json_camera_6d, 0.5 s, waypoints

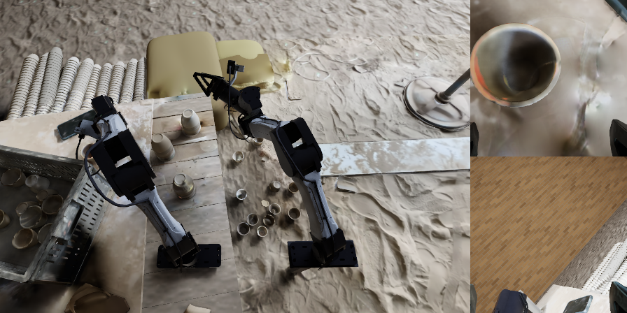R -110 -262 865, -83 -55 -8, 9 -29 95, 93. L -476 -41 969, -58 30 76, 9 -90 42, 93. Camera 892, -2 -47 -88
{"right": {"position": [-0.110, -0.262, 0.865], "rotation": [0.546, -0.785, -0.293, 0.094, -0.289, 0.953], "gripper": 0.093}, "left": {"position": [-0.476, -0.041, 0.969], "rotation": [-0.810, -0.313, -0.496, 0.089, -0.902, 0.423], "gripper": 0.093}}

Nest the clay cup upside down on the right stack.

{"right": {"position": [-0.109, -0.262, 0.864], "rotation": [0.550, -0.783, -0.290, 0.088, -0.291, 0.953], "gripper": 0.094}, "left": {"position": [-0.496, -0.036, 0.937], "rotation": [-0.742, -0.342, -0.576, 0.042, -0.882, 0.469], "gripper": 0.094}}
